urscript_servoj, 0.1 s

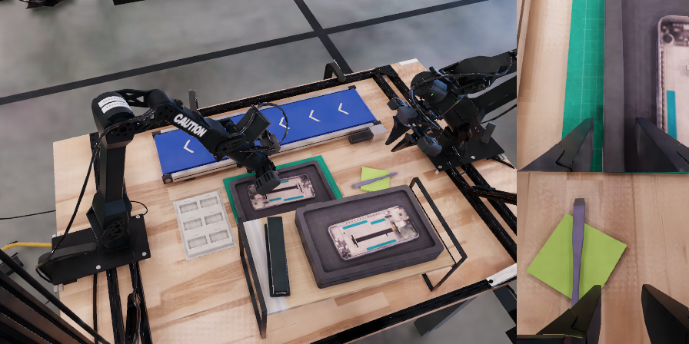R joints -5 33 19 -41 -2 -4, 12 -273 94, 1 57 -82, 100 0 1, 22. L joints 15 109 52 4 9 12, 76 35 32, -1 -61 -79, -100 2 0, 23. Camera -526 279 894, 57 -19 -80, -32 -95 0
servoj([-0.0881, 0.5834, 0.3378, -0.7149, -0.0421, -0.0777]) # right
rq_move(184) # right
servoj([0.2566, 1.8991, 0.9022, 0.0702, 0.1516, 0.2115]) # left
rq_move(183) # left

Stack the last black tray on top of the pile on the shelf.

rq_move(180) # right
servoj([0.2566, 1.8995, 0.9014, 0.0714, 0.1516, 0.2115]) # left
rq_move(191) # left
